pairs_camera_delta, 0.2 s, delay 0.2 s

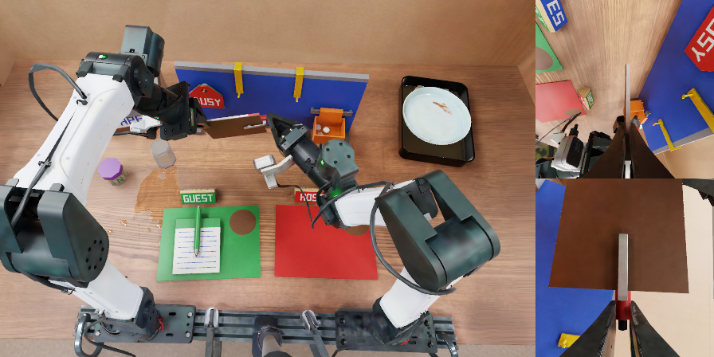R 12 -122 728, -64 -72 27, -18 -21 -96, 12. L -135 -114 711, 48 17 86, -7 -97 23, 5. Camera 799, 1 -45 -89

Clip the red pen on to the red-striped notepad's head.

R: position x=-2 y=+1 z=+0 rotation rx=-0.4 ry=+0.2 rz=-0.8 grip=+43 | L: position x=+2 y=+0 z=-1 rotation rx=+0.1 ry=+1.3 rz=-0.2 grip=-5
